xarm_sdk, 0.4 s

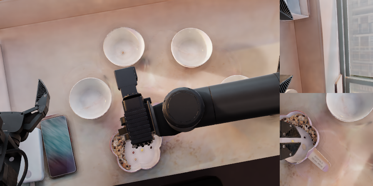R 309 36 85, 1 2 -100, 6 -100 -2, 11. L 474 296 211, 94 -14 -31, -15 -99 -1, 108. Camera 208 54 998, 22 -4 -98, -18 -98 0
right.set_servo_cartesian([308.9, 35.7, 84.8, -179.1, -0.6, 3.5])
right.set_gripper_position(88)
left.set_servo_cartesian([473.9, 296.2, 211.4, -177.3, -71.8, -11.3])
left.set_gripper_position(850)

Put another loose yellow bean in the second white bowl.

right.set_servo_cartesian([281.3, 33.1, 59.7, -180.2, 0.3, 5.1])
right.set_gripper_position(86)
left.set_servo_cartesian([473.8, 296.1, 211.3, -177.2, -71.7, -11.4])
